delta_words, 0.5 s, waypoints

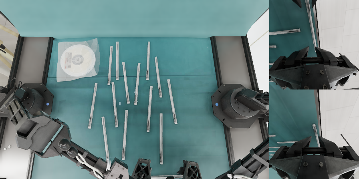R 175 752 -143, -19 98 5, -16 1 -99, 26. L 35 758 -136, 18 98 -1, -17 2 -99, 26. Camera 796, 0 96 29, 100 1 0

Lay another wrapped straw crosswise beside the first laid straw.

R left 16 up 12 away 23 cw 35 tipleft 1 open 1 L right 27 up 18 away 104 cw 34 tipright 2 open 1
